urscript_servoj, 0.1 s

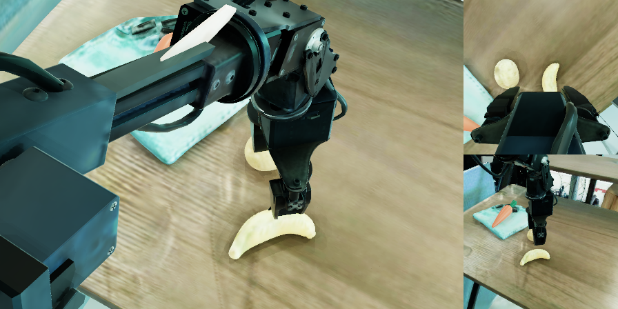R joints -2 14 17 1 58 43, 320 -12 70, 1 0 -100, -72 -69 0, 55. Camera 29 -153 575, 47 29 -83, 53 -85 0
servoj([-0.0356, 0.2372, 0.3043, 0.0118, 1.0181, 0.7478])
rq_move(6)

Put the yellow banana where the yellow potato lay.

servoj([-0.0452, 0.2205, 0.3276, 0.0160, 1.0187, 0.7307])
rq_move(0)
